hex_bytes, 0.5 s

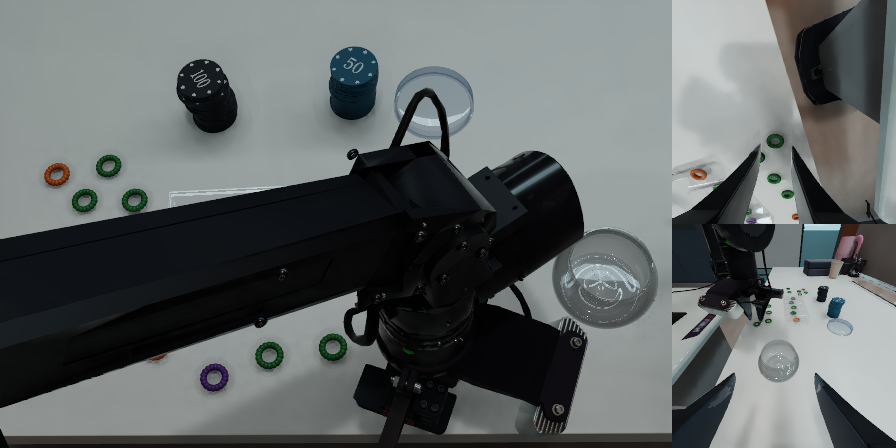R 218 607 285, -94 35 0, 0 1 100, 87. L 15 658 212, 1 100 0, -35 0 -94, 35. Camera 685, -6 89 45, 100 7 0

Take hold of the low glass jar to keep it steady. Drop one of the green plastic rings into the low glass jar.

7968028EE7FE7FC8170008287D98308008008009CD
